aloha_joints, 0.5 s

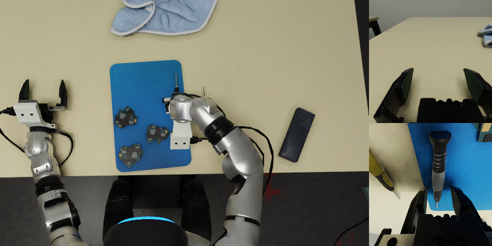R joints -81 -28 61 37 -55 -46 56, 364 -62 16, 34 2 -94, -3 100 1, 35. L joints -31 27 18 39 -15 -11 -21, 409 284 33, 100 0 -9, 0 -100 1, 82. Camera 154 -1 855, 18 -9 -98, -2 -100 9
[-0.536, 0.465, 0.313, 0.681, -0.270, -0.186, -0.358, 1.00, -1.419, -0.495, 1.070, 0.644, -0.957, -0.795, 0.977, 0.43]

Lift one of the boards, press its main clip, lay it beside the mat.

[-0.536, 0.465, 0.313, 0.681, -0.270, -0.186, -0.358, 1.00, -1.416, -0.498, 1.069, 0.638, -0.948, -0.800, 0.989, 0.00]
